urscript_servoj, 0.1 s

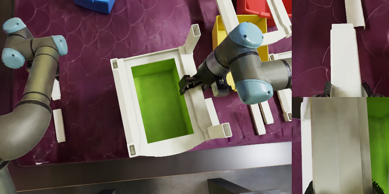R joints 93 -80 100 -98 -70 -3, 472 -98 375, -22 35 -91, -4 93 36, 67. L joints 93 -32 64 -97 -97 4, 659 482 91, -43 -14 -89, -4 99 -13, 39. Camera 299 76 1229, 19 -2 -98, -10 -99 0
servoj([1.6237, -1.3953, 1.7514, -1.7177, -1.2141, -0.0542]) # right
rq_move(61) # right
servoj([1.6198, -0.5588, 1.1238, -1.6928, -1.6960, 0.0740]) # left
rq_move(143) # left

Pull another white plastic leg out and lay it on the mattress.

rq_move(138) # right
servoj([1.6278, -0.4821, 1.0709, -1.6488, -1.6171, -0.0312]) # left
rq_move(186) # left
